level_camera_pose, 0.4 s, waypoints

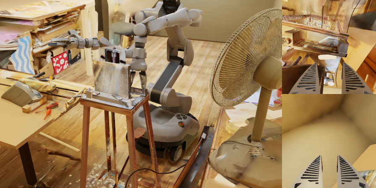R -584 498 1714, -71 -21 -68, -63 62 46, 48. L -28 676 1368, -9 94 -32, 97 1 -23, 77. Base. Camera 825, 0 46 89, 100 0 0
R354624678429479432437562546048 L493669592491594468597501477077 B500500500

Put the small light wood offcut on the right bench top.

R354624678429479432437562546049 L491673593492595471597501476077
